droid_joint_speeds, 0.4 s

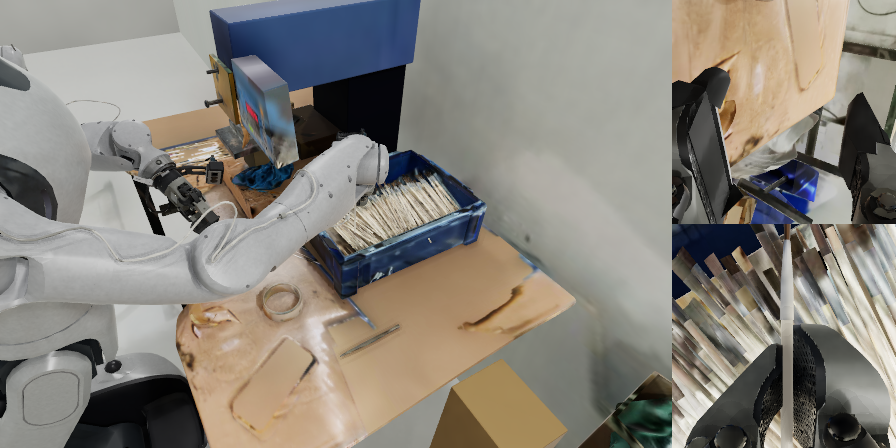R joints -16 -80 38 -45 -39 -34 56, 630 -19 145, 32 56 -77, 87 -50 0, 3. L joints 96 -51 -68 -134 -9 31 -30, 294 36 151, 41 -77 -49, 13 -48 87, 41. Camera 212 -709 751, 35 67 -66, 88 -47 0

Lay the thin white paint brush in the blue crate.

[-0.03, -0.02, -0.03, 0.07, -0.07, -0.01, -0.11, 1.00, 0.00, 0.00, 0.00, 0.00, 0.00, 0.00, 0.00, 0.65]
